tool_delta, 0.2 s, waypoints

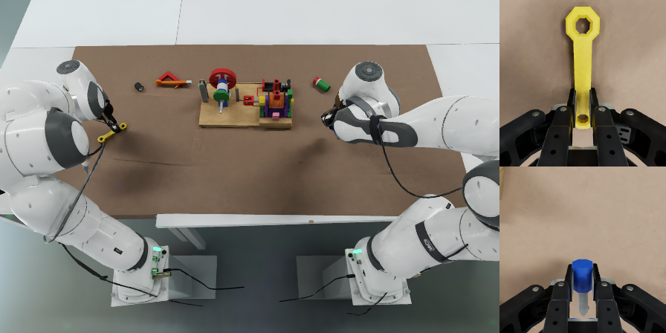R 289 970 613, -3 99 15, 97 0 23, 22. L -547 1032 647, 0 100 0, -62 0 79, 16. Camera 1049, -2 91 42, 100 2 0

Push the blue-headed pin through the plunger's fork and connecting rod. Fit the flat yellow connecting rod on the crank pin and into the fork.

R518485468501497503478 L500500500500500500485
